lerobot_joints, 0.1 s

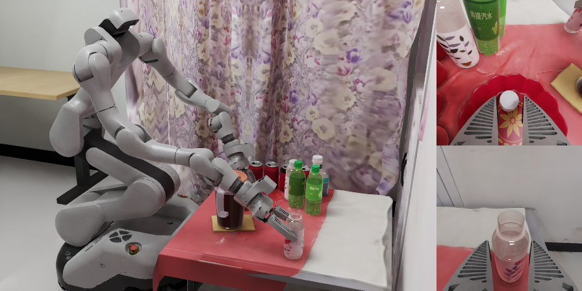R joints -28 -2 -1 -67 1 -31 2, 779 -226 97, 84 3 -55, 5 -100 1, 84. L joints 36 43 39 -107 -77 46 38, 527 121 40, 52 -22 -83, -24 -97 10, 51. Camera 1035 -1660 930, -33 88 -34, 94 35 0
{"right_j1.pos": -28.5, "right_j2.pos": -2.4, "right_j3.pos": -1.4, "right_j4.pos": -66.6, "right_j5.pos": 1.3, "right_j6.pos": -31.2, "right_j7.pos": 2.1, "right_grip.pos": 70, "left_j1.pos": 36.2, "left_j2.pos": 43.3, "left_j3.pos": 38.9, "left_j4.pos": -107.3, "left_j5.pos": -77.4, "left_j6.pos": 46.1, "left_j7.pos": 37.5, "left_grip.pos": 43}

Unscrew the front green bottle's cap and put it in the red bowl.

{"right_j1.pos": -33.5, "right_j2.pos": -2.6, "right_j3.pos": -0.9, "right_j4.pos": -77.0, "right_j5.pos": 1.7, "right_j6.pos": -37.0, "right_j7.pos": 2.3, "right_grip.pos": 71, "left_j1.pos": 36.2, "left_j2.pos": 46.9, "left_j3.pos": 35.0, "left_j4.pos": -113.7, "left_j5.pos": -82.6, "left_j6.pos": 49.8, "left_j7.pos": 40.6, "left_grip.pos": 48}
